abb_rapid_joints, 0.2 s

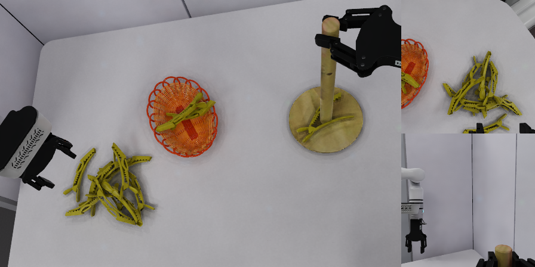R joints 35 112 -62 -52 -82 -79 88, 467 -46 322, 39 91 -9, 92 -40 0, 22. L joints -44 -71 111 35 100 88 -46, 353 414 146, -6 -12 -99, -82 57 -2, 57. Camera 144 -12 863, 33 22 -92, 2 -97 -22
T_ROB_R: MoveAbsJ [34.8,112.4,-62.5,-51.8,-81.6,-78.9,88.4], vmax, fine, tool0;
T_ROB_R: g_MoveTo 21.5;
T_ROB_L: MoveAbsJ [-43.5,-71.3,110.7,35.4,100.4,87.8,-46.4], vmax, fine, tool0;
T_ROB_L: g_MoveTo 56.8;

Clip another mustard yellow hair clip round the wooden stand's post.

T_ROB_R: g_MoveTo 0.0;
T_ROB_L: MoveAbsJ [-41.7,-73.7,111.5,36.7,101.2,85.3,-47.2], vmax, fine, tool0;
T_ROB_L: g_MoveTo 56.7;
